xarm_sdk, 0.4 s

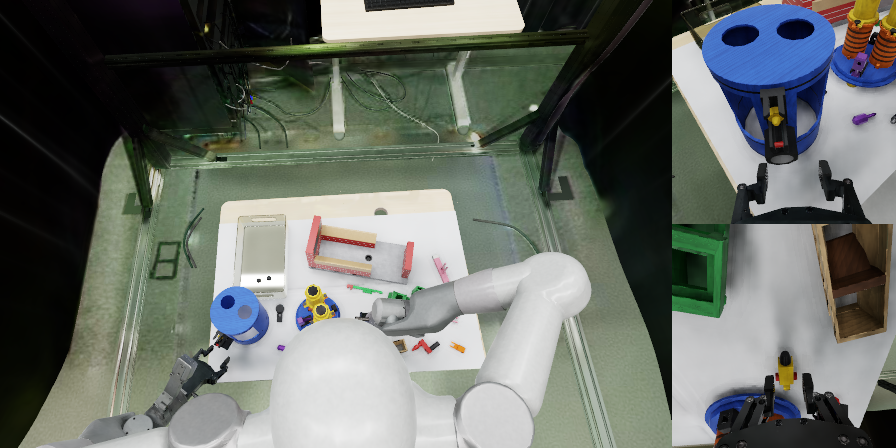R 251 -52 47, 1 26 -96, -100 7 0, 26. L 199 339 102, 70 -47 -53, -58 -82 -3, 49. Camera 30 4 1229, 43 -1 -90, -6 -100 -2
right.set_servo_cartesian([250.8, -51.8, 47.1, 179.8, 15.3, -93.8])
right.set_gripper_position(314)
left.set_servo_cartesian([198.8, 338.9, 101.6, -176.5, -57.9, -38.1])
left.set_gripper_position(594)

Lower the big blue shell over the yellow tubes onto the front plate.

right.set_servo_cartesian([250.8, -51.8, 47.1, 179.9, 15.3, -93.9])
right.set_gripper_position(324)
left.set_servo_cartesian([211.8, 342.3, 102.0, -179.6, -60.3, -32.9])
left.set_gripper_position(600)
